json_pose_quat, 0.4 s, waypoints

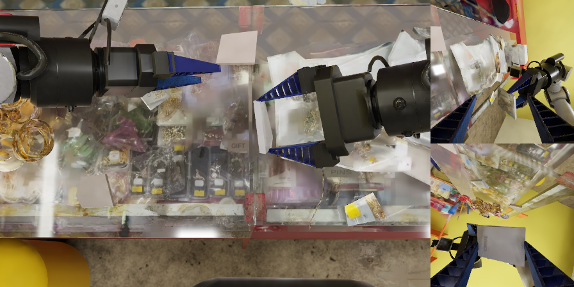R 357 -44 166, 1 85 -52, -92 -20 -34, 71. L 424 48 197, 17 -92 -35, -14 -38 92, 80. Camera 154 4 893, 24 4 -97, 0 -100 -4
{"right": {"position": [0.357, -0.044, 0.166], "rotation": [0.410, -0.727, 0.483, 0.264], "gripper": 0.071}, "left": {"position": [0.424, 0.048, 0.197], "rotation": [0.558, 0.822, -0.010, 0.113], "gripper": 0.080}}

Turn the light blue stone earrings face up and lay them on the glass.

{"right": {"position": [0.377, -0.034, 0.179], "rotation": [0.471, -0.668, 0.481, 0.317], "gripper": 0.055}, "left": {"position": [0.400, 0.049, 0.193], "rotation": [0.626, 0.774, -0.010, 0.100], "gripper": 0.079}}
